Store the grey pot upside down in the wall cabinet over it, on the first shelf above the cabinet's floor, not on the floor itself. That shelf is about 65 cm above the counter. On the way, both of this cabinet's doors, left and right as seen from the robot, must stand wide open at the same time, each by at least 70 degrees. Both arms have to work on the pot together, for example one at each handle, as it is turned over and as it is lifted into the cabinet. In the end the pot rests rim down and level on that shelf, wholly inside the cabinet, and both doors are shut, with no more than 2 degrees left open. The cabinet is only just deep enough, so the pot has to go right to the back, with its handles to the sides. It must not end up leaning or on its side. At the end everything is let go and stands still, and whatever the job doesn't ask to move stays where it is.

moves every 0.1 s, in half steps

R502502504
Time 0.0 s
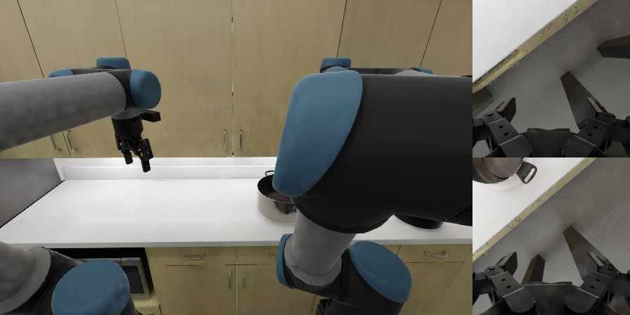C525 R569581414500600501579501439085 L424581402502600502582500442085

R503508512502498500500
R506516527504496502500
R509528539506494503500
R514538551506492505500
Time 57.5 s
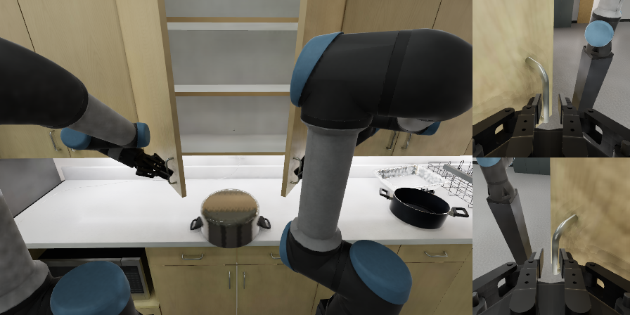C525 R556597422420558482478500598022 L440597420588547489488500401022

R533500485500492498500 L467498483500508500500
R533498487500492500500 L469500483502508500500
R533498485500492500500 L469500483500508500500
R533498487500492500500 L468500481500508500500
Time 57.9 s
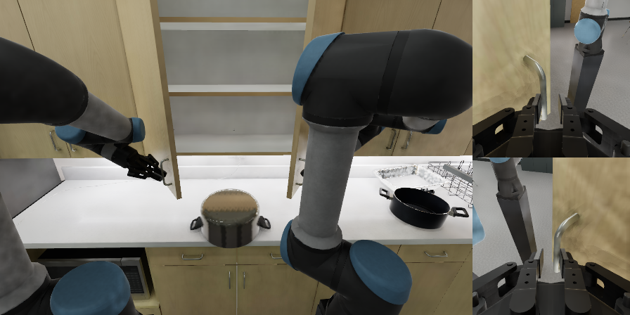C525 R562597419422558478473500596022 L434597417587547485483500402022

R533500485500492498500 L467500483500506500500
R533500487500492498500 L468500481500506500500
R521500492 L479500488
R523500492500496500500 L481500490500504500500
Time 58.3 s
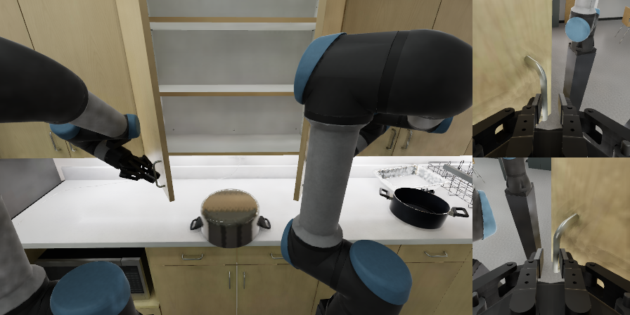C525 R567597417423559475469500595022 L430597415587546481479500402022

R525500490500494500500 L481500490500504500500
R535498487500492500500 L475500488500506500500
R527498490500494500500 L479500490
R529498492500494500500 L484500495
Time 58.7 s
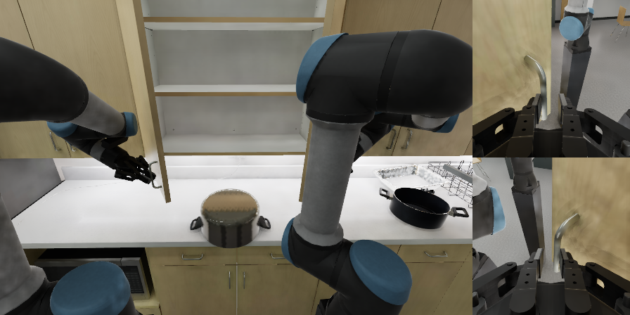C525 R571597415424559472465500594022 L427597413586546479476500403022

R529500492500492498500 L488500495
R535500491500492498500 L488500495500498500500
R533500489500492498500 L486500495500496500500
R527500490 L488500495
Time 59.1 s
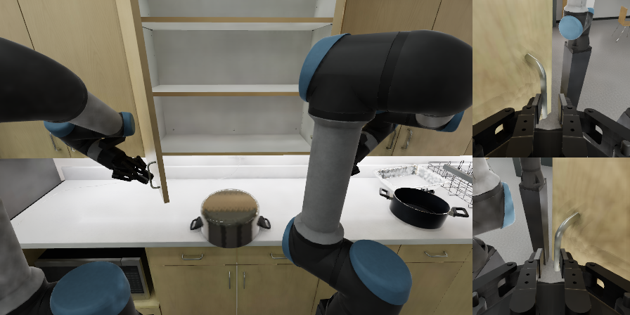C525 R576597413427560468460500592022 L425597413586546480478500403022

R527500492500494500500 L494500499500482502500
R531500493500494500500 L500498504500468502500
R525498494500494500500 L502498504500472500500
R525498494500494500500 L500498500500476500500
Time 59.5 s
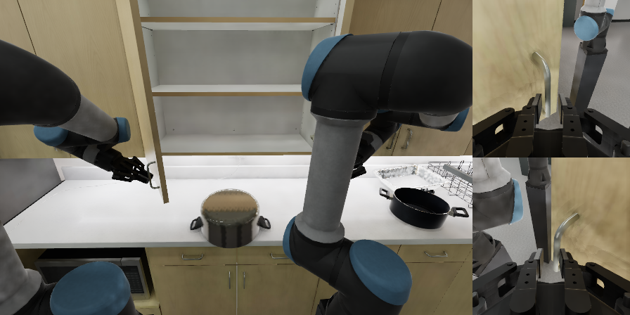C525 R581597412428560466457500590022 L425597414588547493492499400022

R527498494500494500500 L498500498502474500500
R533500493500494498500 L498498498500468500500
R533500493500494498500 L498498498500472500500
R535500495500494498500 L498498498500474500500
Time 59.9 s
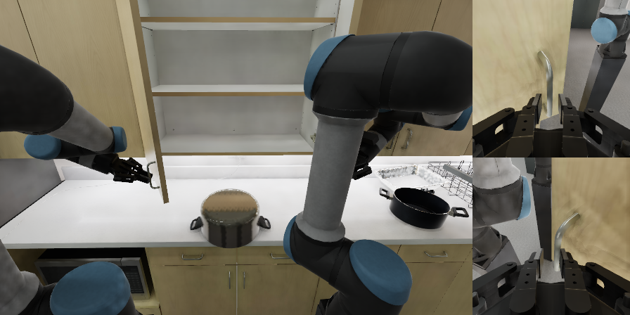C525 R586597411430561463453500589022 L425597415588547508509500400022

R537500495500492500500 L498500496500474502500
R529498494500494500500 L500498496500478500500
R529498494500494500500 L500498496500480502500
R531498495500494498500 L498498496500480500500
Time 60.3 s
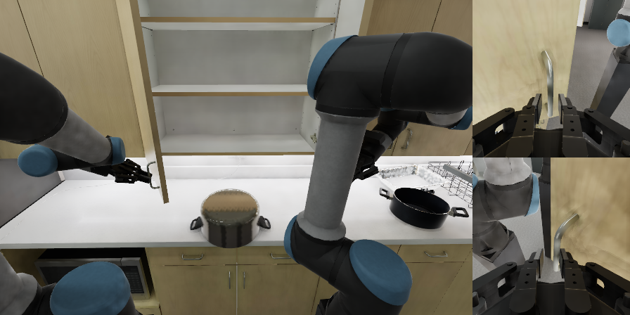C525 R591597410432561460450500586022 L425597415586548520523500403022

R537500495502492498500 L498500496500478500500
R537500495502492498500 L498500496500478500500
R526500498 L498500496500486500500
R526500498500496500500 L498500496500486500500
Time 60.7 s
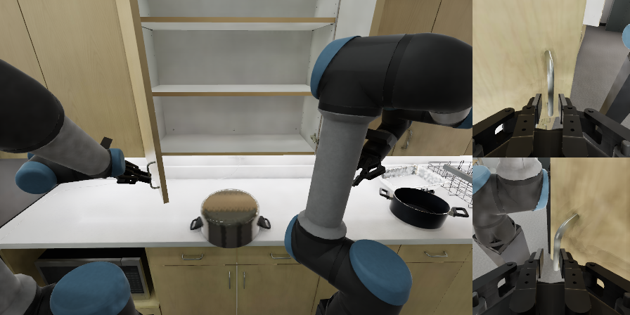C525 R596597409434562458446500584022 L424597415583548530534500406022

R528500498500496500500 L500500496500484500500
R538500497500494500500 L500500496500478502500
R536500497500492498500 L500500496500480502500
R528500496500494498500 L498500496500484500500
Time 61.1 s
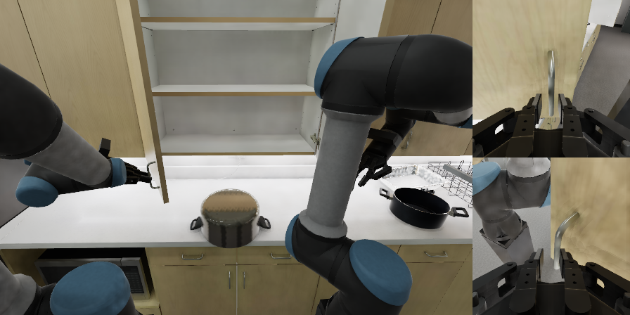C525 R601597409436563456443500582022 L424597415578548540545500411022

R528498498500494498500 L500500496500484500500
R532498499500494500500 L500500496498480500500
R538500499500494500500 L500502496498478502500
R536500499500494500500 L498502496498478500500
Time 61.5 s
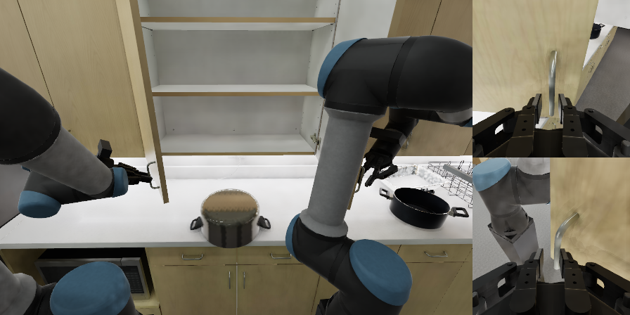C525 R606597408438563453440500580022 L424597415573548548555500417022

R534500501500494498500 L500502498500476502500
R536500501502492498500 L500500498500472500500
R536500501502492498500 L500500498500472502500
R528500500 L500500496500480500500
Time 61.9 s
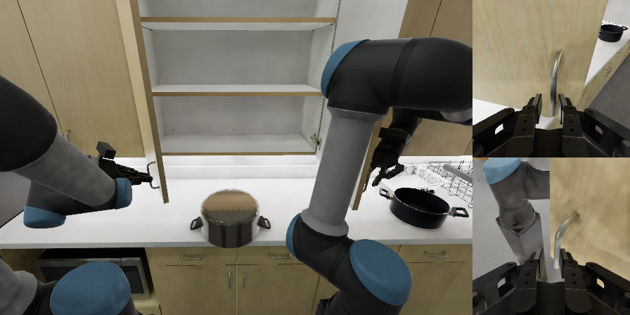C525 R612597409441565451436500577022 L424597415564549560568500427022

R528500500500496500500 L500500496500478500500
R530500501500496500500 L500502496500474500500
R532500501500494500500 L500502496498472500500
R530500503500494498500 L500500496498472502500
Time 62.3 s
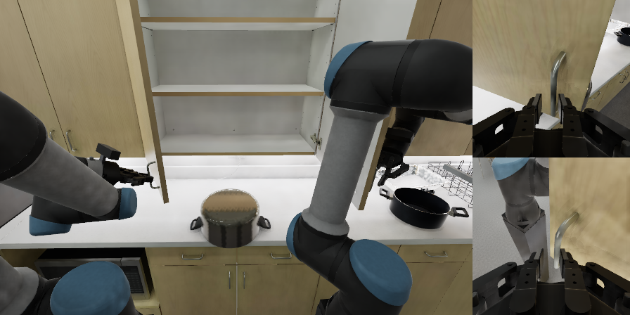C525 R617597409443565450434500575022 L424597415554549568579500438022

R532500503500494500500 L498500496500470500500
R534500503500494500500 L498500496500470500500
R534500503500494500500 L498502498500472500500
R534500503500492498500 L500500498500474502500
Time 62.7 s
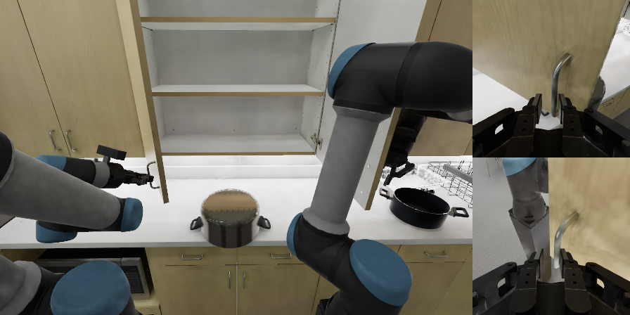C525 R622597410445565448431500572022 L424597415540550577589500454022

R536500505502492498500 L498500496500474502500
R530500505502494500500 L498500496500480500500
R530500505502494500500 L496500496500482500500
R532500505500494500500 L496502496500484500500
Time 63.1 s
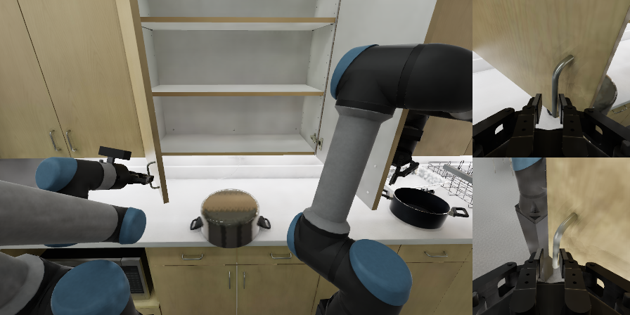C525 R627597410448566446428499569022 L424597415530550582594500466022

R538500505500494498500 L495502494500482500500
R534500505500494498500 L485502491500492500500
R532500505500494498500 L475502488500500500500
R530500507500494500500 L467502487500508500500
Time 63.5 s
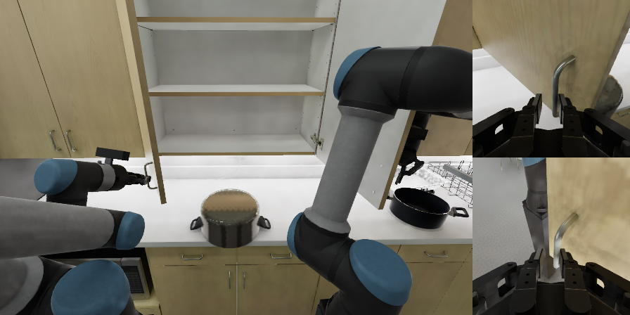C525 R633597412451567444425500566022 L421597414527550583595500469022

R528500506500494500500 L471502487502506500500
R522500504 L471500489502506500500
R518502502 L471500489502506500500
R516502503500496500500 L467500489502508498500
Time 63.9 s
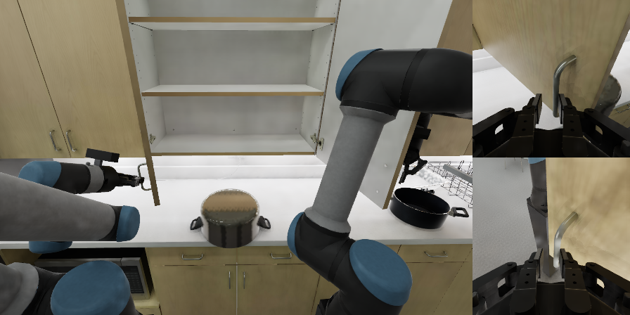C525 R636597412452567443423500564022 L416597412530549582594500465022

R516500503 L467502489502508498500
R515492509500504500500 L467500491502508500500
R517484516500516500500 L467500491502506500500
R516478519500522500500 L467500491502506500500
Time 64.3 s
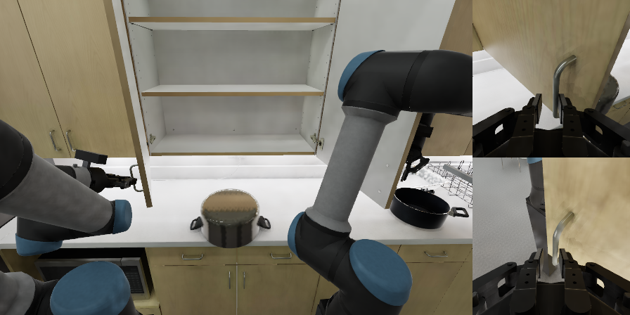C525 R638595414450567445426500567022 L411597410535547581592500460022

R518478520500524502500 L467500491502508500500
R513486513500516502500 L476500496
R515486509500514498500 L476500496502506500500
R517484510501514492500 L472500496500504498500
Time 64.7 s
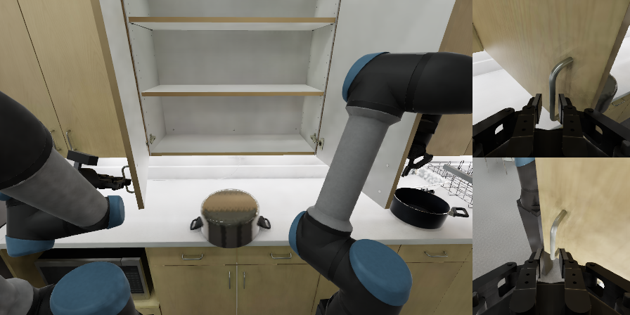C525 R641593417445568451434500575022 L406597409539547580590500456022

R523478512503518490500 L464500493502506498500
R523476512505518490500 L466500493502508500500
R519478510505516492500 L472500494502508500500
R518482498505518488500 L470498493500506500500
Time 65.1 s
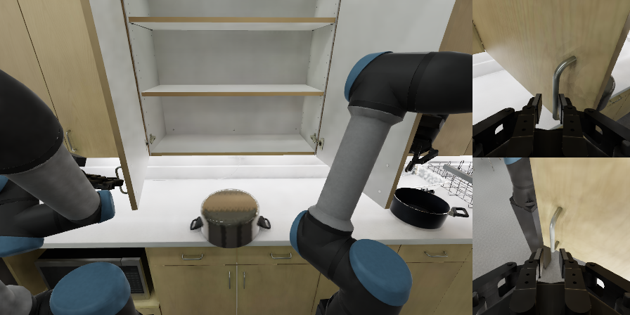C525 R644589419444572458442502581022 L401597408543545578588500452022

R519486488505522484500 L468500495500506500500
R522488482506524482500 L468500495502506500500
R516494477505522484500 L468500495502508500500
R508500473505518486500 L468500495502508498500
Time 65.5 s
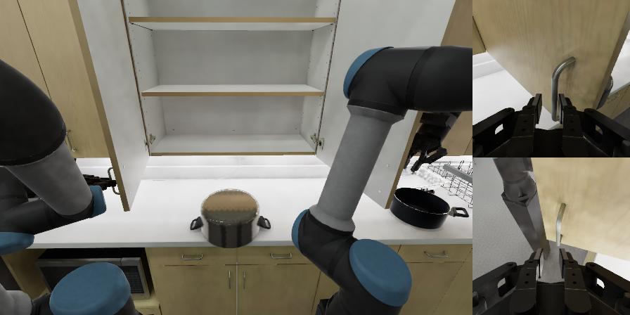C525 R647588416446578468454504589022 L395597408546545576586500448022

R505504466505518488500 L466500497502508500500
R505506468503518488500 L466500497502506500500
R506506472503514490500 L470500497502506500500
R502506472503512492500 L470500497502506498500
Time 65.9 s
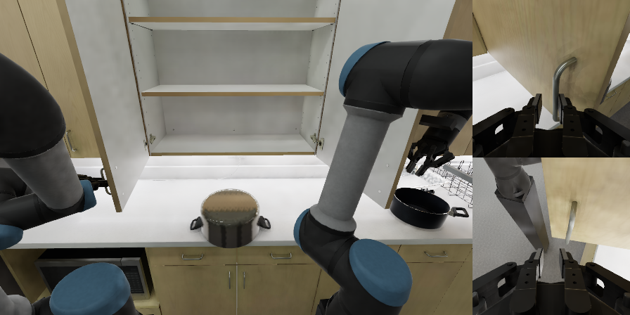C525 R648589411449582475463505593022 L390597407550544575583500444022

R503508470503510494500 L470500499502508498500
R499510468503512492500 L466498499500508500500
R501510468503512492500 L466498499500508500500
R499510468503512492500 L466500499502506500500
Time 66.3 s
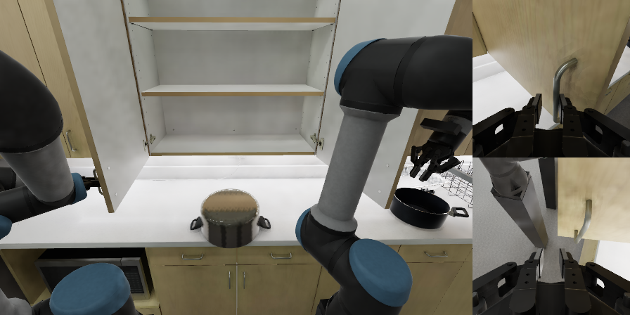C525 R648591406451585480469505595022 L384597408554543572580500440022

R501510468503510492500 L466500499502508498500
R499512468503510492500 L466500499502508498500
R500506478503508494500 L476498498
R500508478502508496500 L476500500502504500500
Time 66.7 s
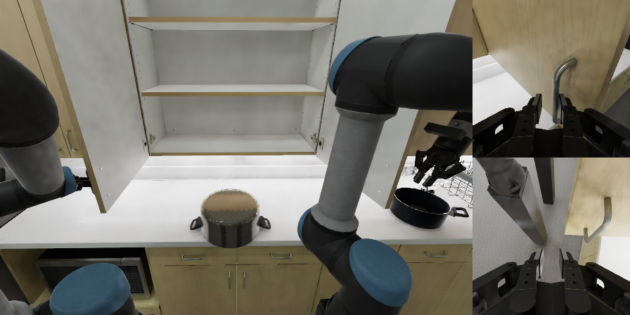C525 R648593401454587484475504597022 L379597408558542570577499437022

R500508476500508496500 L474500502502506500500
R499512468501508494500 L466498503502508500500
R497512468503508494500 L466498501502508500500
R497512468503508494500 L466500501502508500500
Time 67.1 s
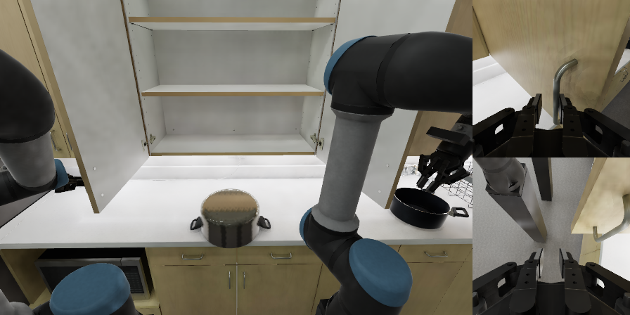C525 R647595396456589487480504598022 L374597408561541568574500433022

R497512468503508494500 L466500501502508498500
R499512470501508494500 L468500503502508498500
R499514470503508494500 L468498503500506498500
R500508480500506496500 L478500500
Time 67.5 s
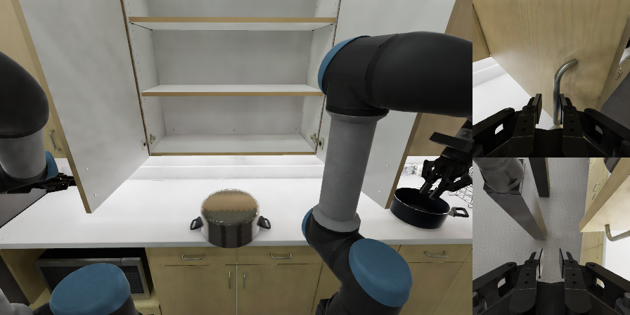C525 R647598391458590490484504599022 L368596409565540565571500429022

R498508478502506496500 L480500500500504500500
R498510476500506496500 L480500500502506500500
R497514468502508496500 L474500504502506500500
R498510476500506496500 L478500502
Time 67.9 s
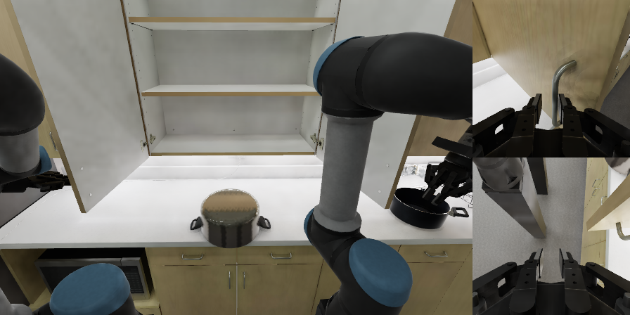C525 R646600387460591492488503599022 L365596410567539563568500427022

R498510476502506496500 L482502500500504500500
R496512474503506494500 L486500501
R497514468503508494500 L486500501
R497512470500508496500 L486500501500502500500
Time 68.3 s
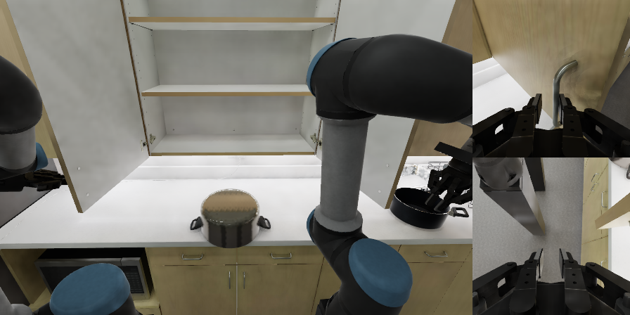C525 R646602382463593495492502600022 L362596410568539562567500426022

R496512472500506496500 L485498489
R495514469500506496500 L482494480498500502500
R495514469503506494500 L480492472498496504500
R497514468502508496500 L480488474498494504500
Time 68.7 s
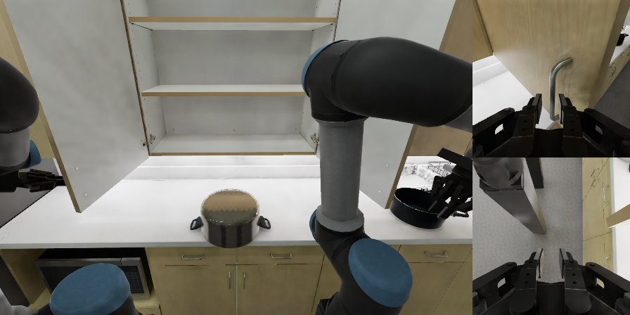C525 R645605377465594497496502600022 L359596408568540562567500426022

R497514470502506496500 L480488472498494502500
R498512474500506496500 L486488477
R496510478 L490500477496494504500
R496510478500504496500 L494510477495490508500
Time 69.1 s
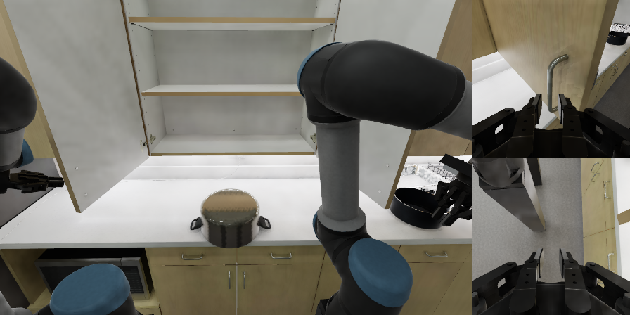C525 R644607373467594499499501600022 L357595404565542563570499428022

R496512476502506496500 L494520473493486509500
R496512474502506496500 L494520471493486507500
R496512474500506498500 L496520472491488507500
R498510480 L498516476494490505500
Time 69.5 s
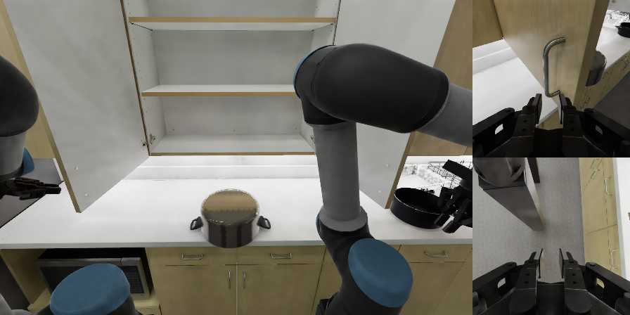C525 R644609368469595501503500600022 L355599400558548566575499434022

R499506490500502498506 L500518478494492505506
R500502496500500498506 L500520478496492504506
R500500498500500498506 L502522476496492504505
L502520478498492504500
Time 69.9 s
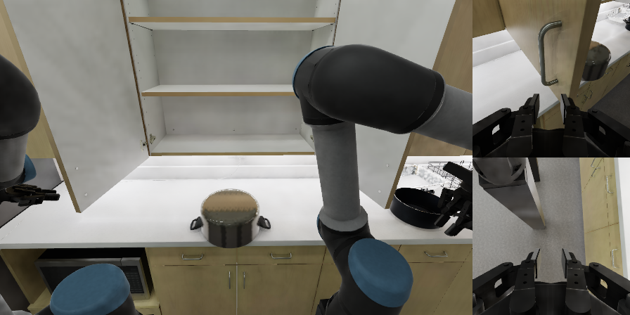C525 R644609368470595501503500600028 L355603396554551567578499438028

L502518480496494504500
L502518480496494504500
L502516482496494502500
L502514482
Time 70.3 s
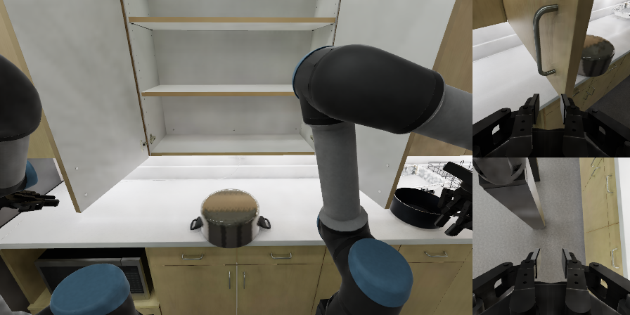C525 R644610368470595501503500600028 L355606394550554568580499441028

L501512486498496502500
L501512486
L503512488498496502500
L501510488
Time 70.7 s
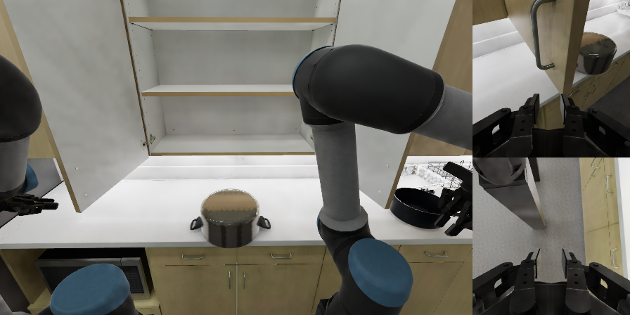C525 R644609367470595501503500600028 L355608392549555568581499442028

L503510488498496502500
L501506490
L503506490
L501506490498498502500
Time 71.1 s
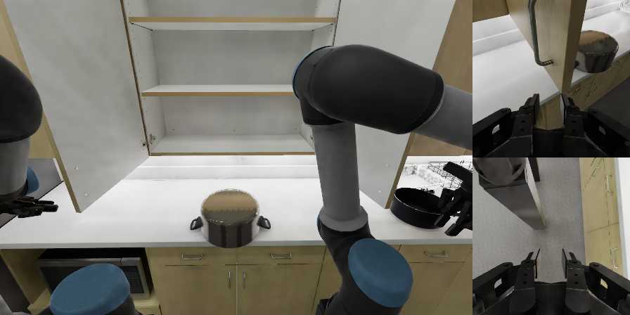C525 R644609367470595501503500600028 L355609391548556568582500443028

L503508490
L501506492
L503506492
L501506492
